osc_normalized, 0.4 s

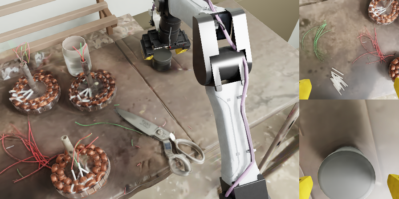R 519 -272 53, 25 -1 -97, -5 -100 -1, 86. L 276 291 307, 48 -2 -88, -2 -100 1, 94. Camera -125 2 702, 58 -21 -78, -33 -94 1

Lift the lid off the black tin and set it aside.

[0.000, 0.000, -0.011, -0.002, 0.008, 0.002, -0.60, 0.000, 0.000, 0.000, 0.000, 0.000, 0.000, -1.00]
